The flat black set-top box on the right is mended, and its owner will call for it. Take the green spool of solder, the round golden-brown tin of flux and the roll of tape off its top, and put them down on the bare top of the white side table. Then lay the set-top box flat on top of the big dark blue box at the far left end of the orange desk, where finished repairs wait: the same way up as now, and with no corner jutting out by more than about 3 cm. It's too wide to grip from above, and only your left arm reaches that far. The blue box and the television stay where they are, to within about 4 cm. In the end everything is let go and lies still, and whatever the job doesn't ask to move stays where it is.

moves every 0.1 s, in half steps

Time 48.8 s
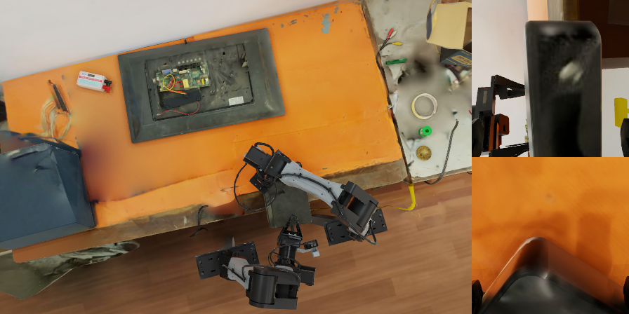C584 R529847273497600502570501571098 L551846235516520597500598480097

R505506497
R505506497
R504506499
R504506499
R502506498
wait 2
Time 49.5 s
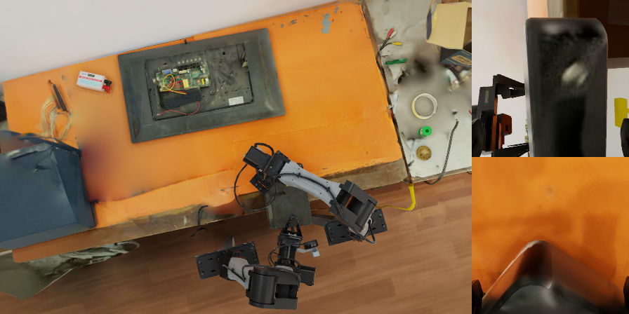C584 R529848272498600500570501571098 L551846235516520597500598480097

R499498504
R499498504
R499498504
R499498504
R499498504
R499498504
R496474507 L493500505500496502500
R494448509 L486502509499492504500
R500400516 L476502517497486505500
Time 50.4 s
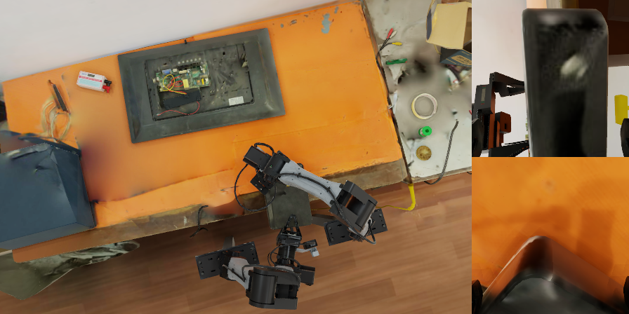C584 R530846272500600499570501571098 L550846235515520597499598480097

R502360527 L470502522497482505500
R548358542505522507500 L466504525496480507500
R598372547505542507500 L466504523496482507500
R645398549503558505500 L476504515497488505500
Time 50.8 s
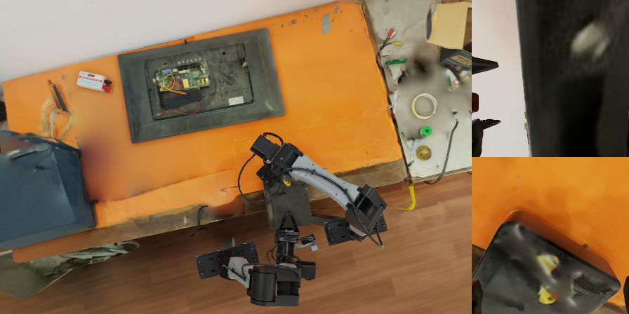C584 R538829278499600499577501563098 L546847238507521597498598479097

R658420546503562503500 L484502509497492503500
R655438541503562503500 L493500505
R650442542505560503500 L495500503
R648442546507560504500 L497486503500496502473
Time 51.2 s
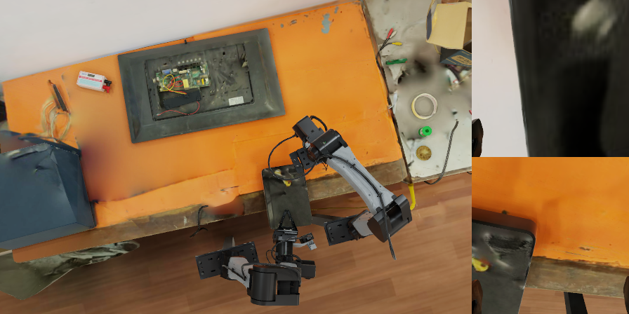C584 R563821285500600498594500533098 L545847239505522597498598478091

R648440546509560504500 L497472503500496502473
R636446541507554504500 L499458504500498500460
R623448536507548504500 L499448504498498498473
R593450533511534505500 L499456506502498498460
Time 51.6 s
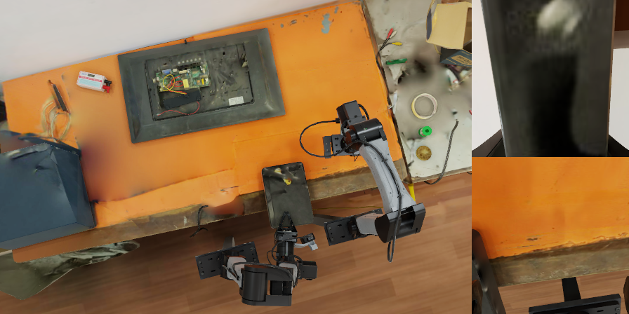C584 R586816291500600496600500501098 L545842238505523597500597477042

R573450533514524503500 L497470505503498505460
R539460525514512503500 L497478503503498507463
R518466519514504503500 L495478503500498508463
R505474515512500503500 L495466503501500506463
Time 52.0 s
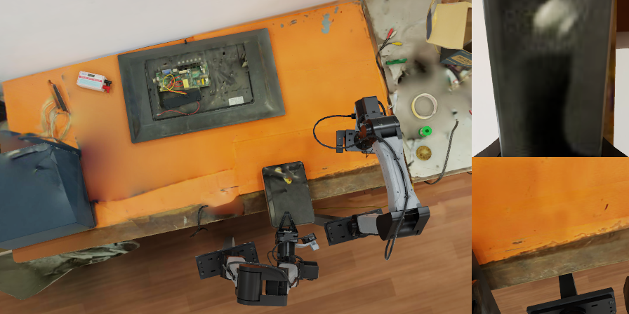C584 R593813293500600496600500493098 L546840239504523597499597477037

R502476517514500503500 L495454503
R502476517514500503500 L495448503
R502476519514500503500 L497444505507500506490
R502478517514500503500 L499450506511498505490
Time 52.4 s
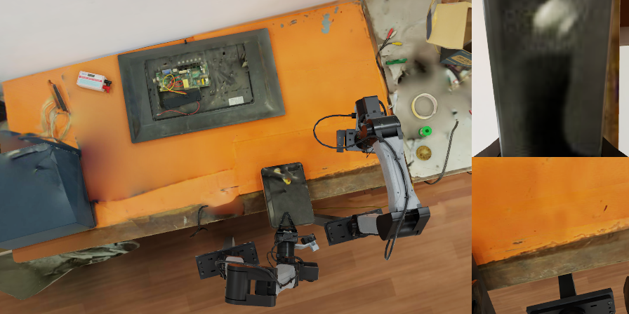C584 R593812294499600497600500493098 L545837238504528596498596472037

R501482513512500503500 L503456507514498503490
R500490508508500502500 L502460509514498501490
R498494508 L502462509515500497490
R499498506 L504462509517500498490
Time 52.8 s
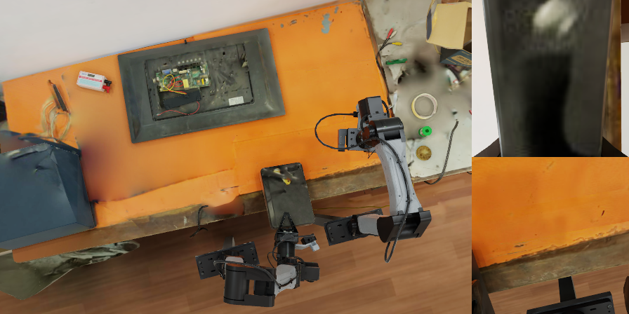C584 R593810295499600501600501494098 L545836238503529596497596471037

R499502504 L504462509517500498490
L504464509515500497490
L505466507515500497490
L505470505515500497490
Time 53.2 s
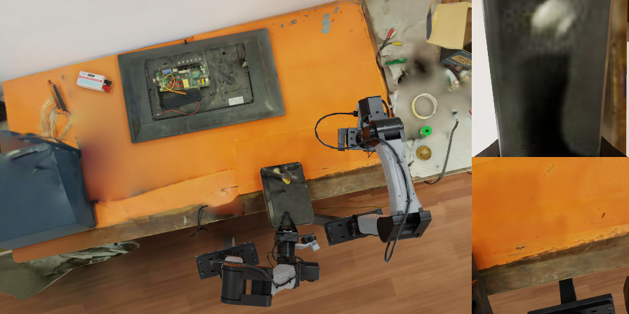C584 R593810295498600502600502494098 L544835238503529596497596471037

L505474505515500497490
L505478505515500497490
L503482505513500497490
L502488502509500498490
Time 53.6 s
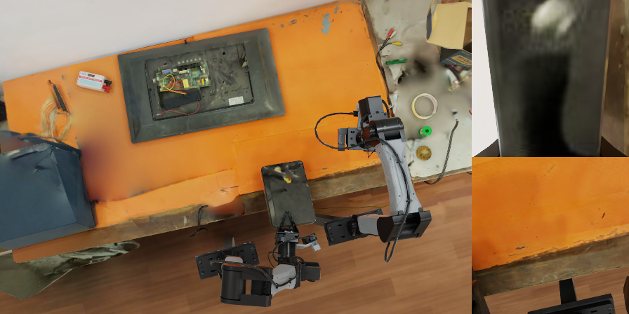C584 R593810295498600502600502494098 L545832239503524597497597476037

L502494500
hold
hold
L500504500
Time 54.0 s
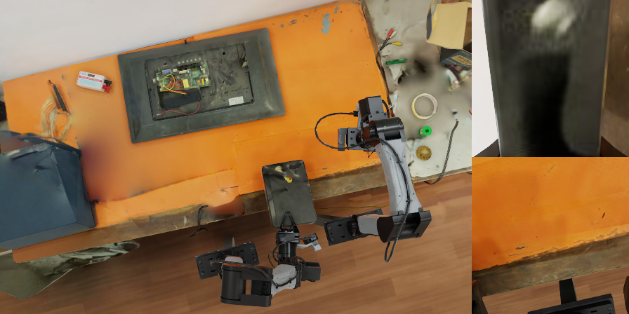C584 R593810295498600502600502494098 L545831239504522597499597478037

L498506500
L500506500
L500506500
L500504500
hold
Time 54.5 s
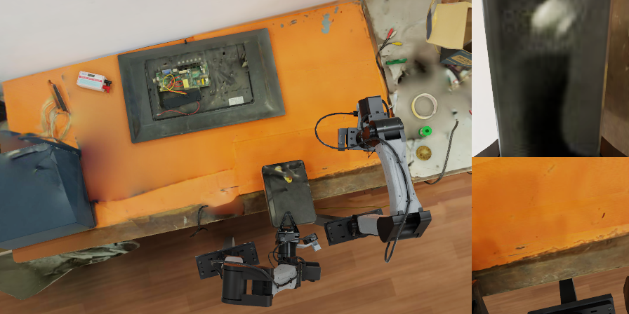C584 R593810295498600502600502494098 L545832239503522597498597478037

hold
L494490509498496500490
L488478518498492500490
L475458539498486500490
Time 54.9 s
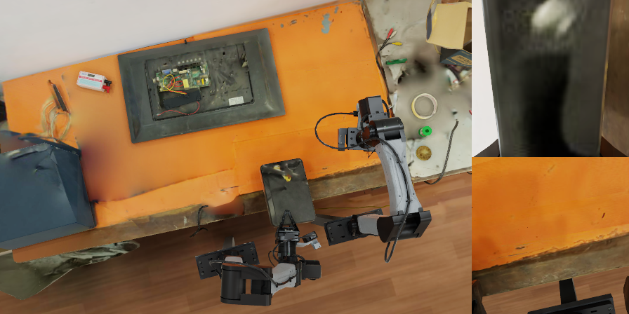C584 R593810295498600502600502494098 L544830241501522597497597478037

L470444553498482498490
L457442572500474498490
L448452583503470503490
L443464590503468507490
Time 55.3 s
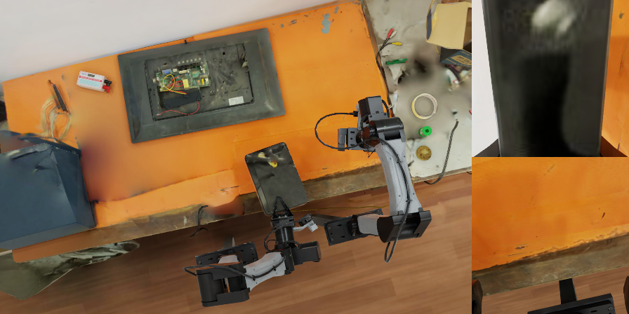C584 R593810295498600502600502494098 L535822253483521596501598479037

L447466590503470503490
L448462593505470497490
L447458597508472492490
L434456602509472488490
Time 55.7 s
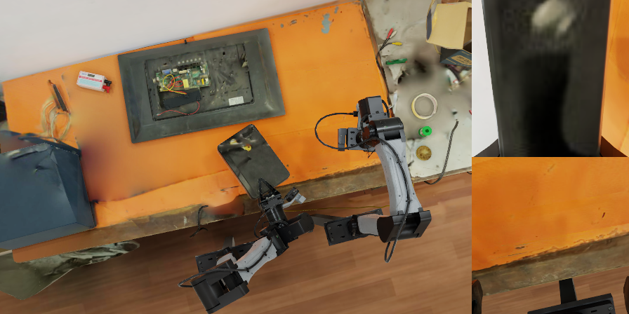C584 R593810295498600502600502494098 L520818268457516589498598481037

L420460607509474486490
L410462609509476486490
L407462610511480486490
L405456610518484486490
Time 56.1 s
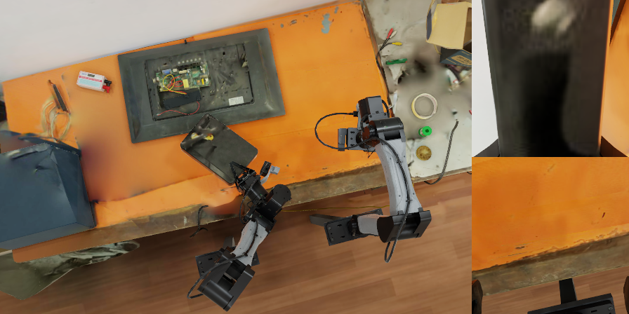C584 R593810295498600502600502494098 L496817280432515571499597478037

L406444614524488483490
L400438607529490482490
L391436600532492485490
L382438588534494487490
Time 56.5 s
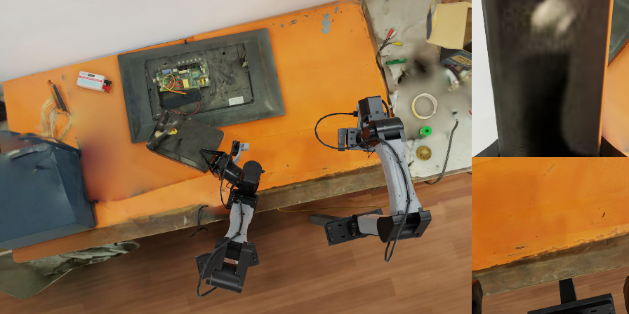C584 R593810295498600502600502494098 L472814289416515552504597478037

L376444578533496491490
L371444571532498493490
L370442569534500495490
L367440564537500498490
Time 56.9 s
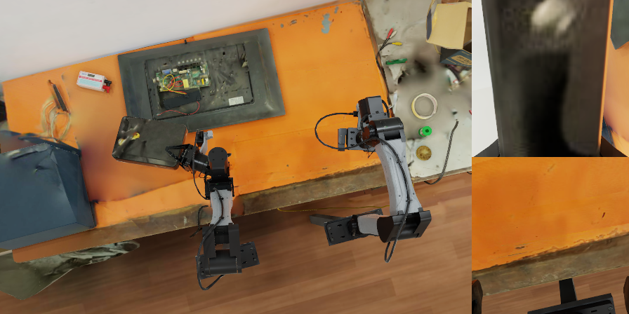C584 R593810295498600502600502494098 L445815291407516532509597477037

L362438557539500501490
L359438544538502504490
L355436533538502506490
L356434521539504509490
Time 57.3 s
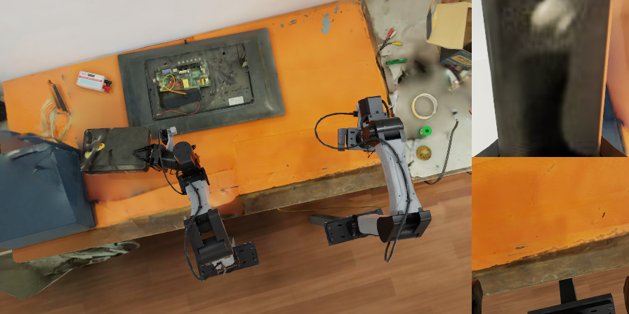C584 R593810295498600502600502494098 L419816287402517513514597480037

L356434512539504511490
L356434502538506515490
L355434496535506516490
L354432494535506518490
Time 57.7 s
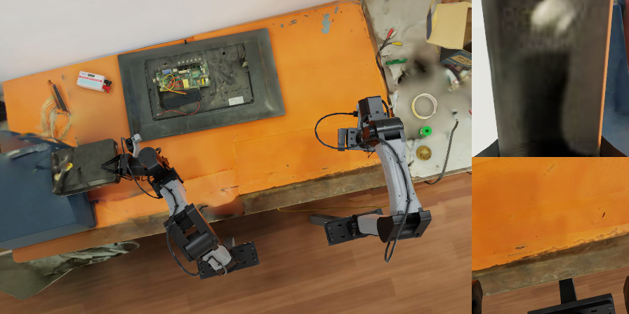C584 R593810295498600502600502494098 L395816277401517497517597484037

L350428493534506520490
L352448485529504519490
L358466482523504517490
L391480502520514519490
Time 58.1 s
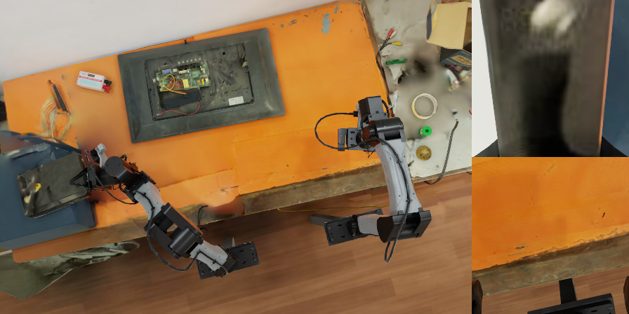C584 R593810295498600502600502494098 L372816264403514481516598491037

L416498520515522516490
L445506535513528515490
L460514540509530512490
L473508545508532508490
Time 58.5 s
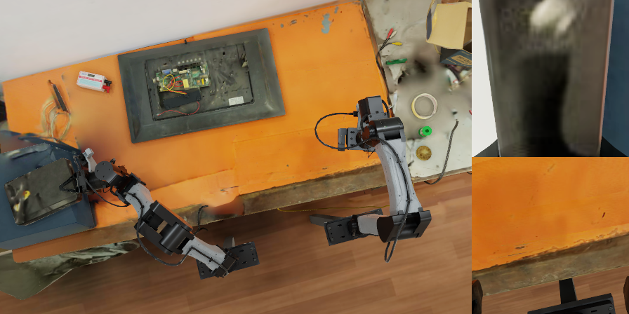C584 R593810295498600502600502494098 L365818261403510477512599494037

L479502547507534506490
L481500547505534503490
L483498547503534503490
L483498547503532503490
L483498547503532503490
L484498545505532503490
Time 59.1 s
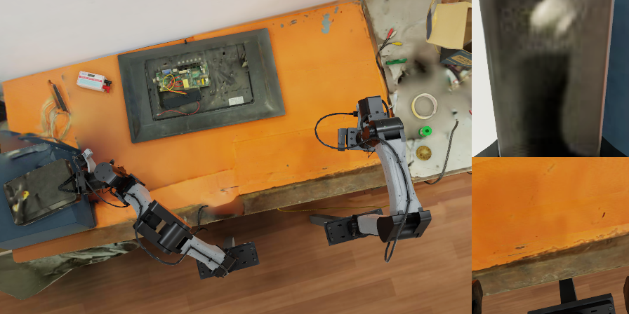C584 R593810295498600502600502494098 L364819261403509478510599495037

L487498546503532503490
L493498548503530503490
L497496549504528501490
L498496547504526501490
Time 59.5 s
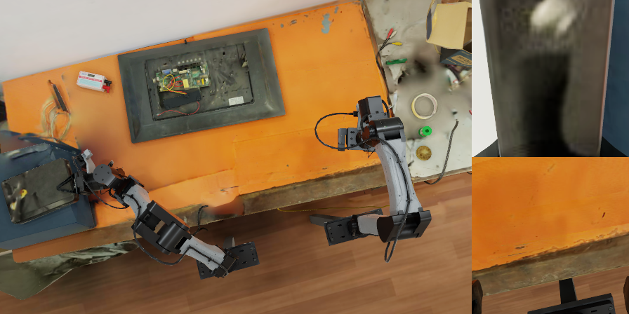C584 R593810295498600502600502494098 L362819262402508482509599495037

L499496541504522501490
L499496533504518501490
L499496524502514500490
L500496516502508500490
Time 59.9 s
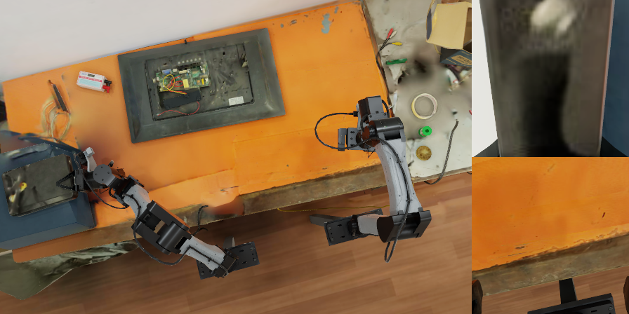C584 R593810295498600502600502494098 L362819265401509489509599495037

L500496508
L501496504
L502496502
L502496500
L502496500
L502496500
hold
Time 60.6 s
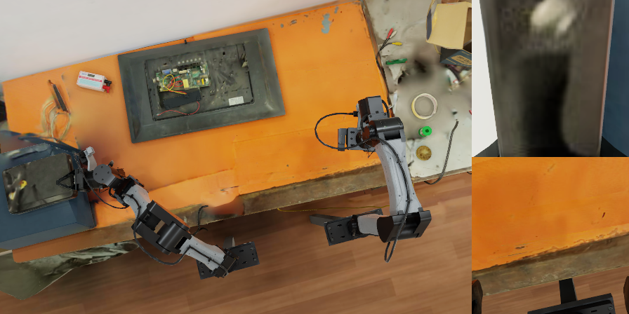C584 R593810295498600502600502494098 L362819266401509490509599495037

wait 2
L500496498
L501498496
L501496496
L505502495
L512508494
L516512493
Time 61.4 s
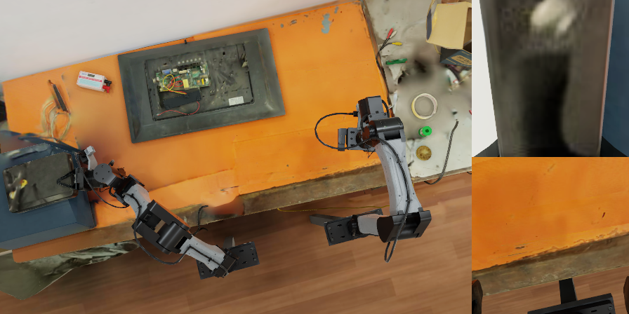C584 R593810295498600502600502494098 L362819266401509491509599495037

L518518492
L515516489
L511514488
L509514488
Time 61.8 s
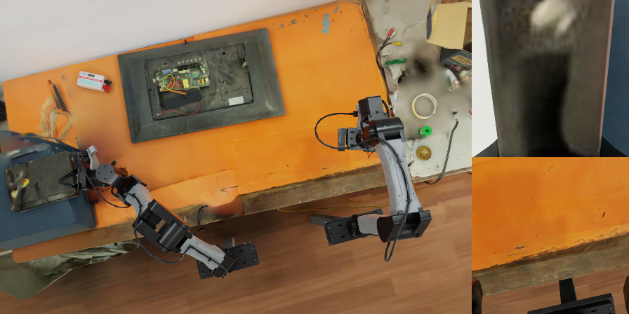C584 R593810295498600502600502494098 L363820267401508491509600496037

L509512490
L509512490498498500538
L507512489498500500538
L504510491498500498532
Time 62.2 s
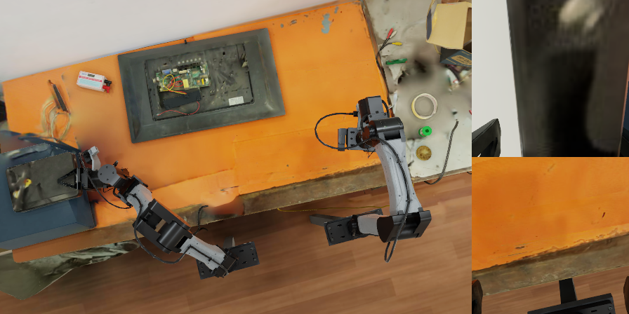C584 R593810295498600502600502494098 L364820266401508492508600496072

L499506494
L499506496
L499504496
L499504496
L517506516500492492500
L537508537501484488500
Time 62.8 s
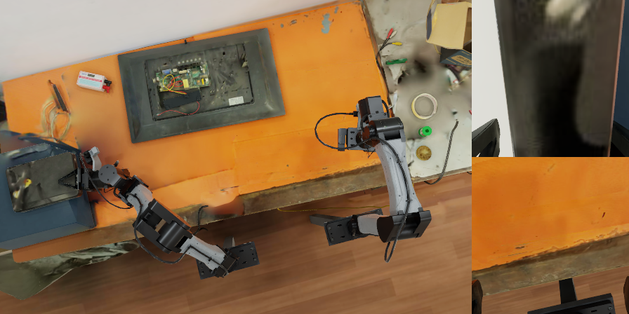C584 R593810295498600502600502494098 L366822266401509490510599496073

L559506558506474483500
L571496578510468482500
L564498562510466484500
L554508535506466483500
